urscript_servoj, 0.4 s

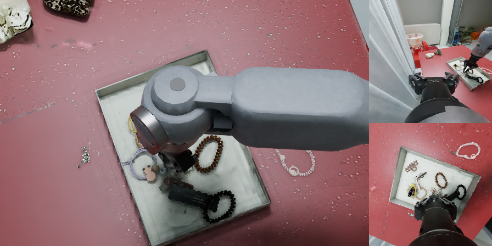R joints -20 73 -52 90 148 44 78, 362 30 13, 0 6 -100, -91 -42 -2, 9. L joints 129 -71 -74 -136 -27 30 31, 300 345 213, 78 -21 -59, -27 -96 -2, 102. Camera 109 69 1021, 30 -8 -95, -26 -97 0
servoj([-0.3513, 1.2707, -0.9010, 1.5790, 2.5907, 0.7713, 1.3621]) # right
rq_move(232) # right
servoj([2.2596, -1.2472, -1.2904, -2.3714, -0.4720, 0.5192, 0.5345]) # left
rq_move(0) # left

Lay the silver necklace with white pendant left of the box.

servoj([-0.3540, 1.2677, -0.8897, 1.5934, 2.5784, 0.7740, 1.3754]) # right
rq_move(249) # right
